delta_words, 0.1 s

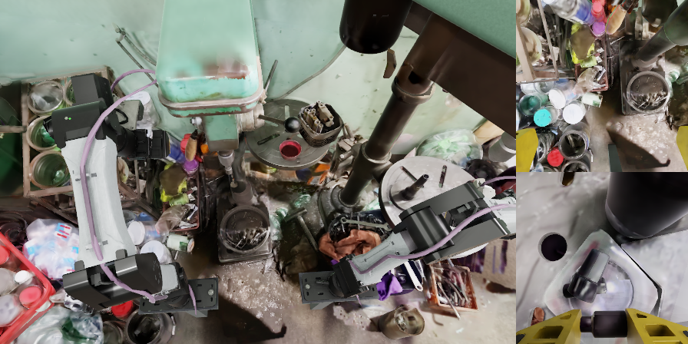R 570 766 319, 13 87 48, 96 1 -29, 29. L -278 555 403, -2 89 46, 100 -2 7, 94. Camera 1245, 0 85 52, 100 0 0

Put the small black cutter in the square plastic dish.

R right 0 tipaway 0 close 12 L right 0 open 1
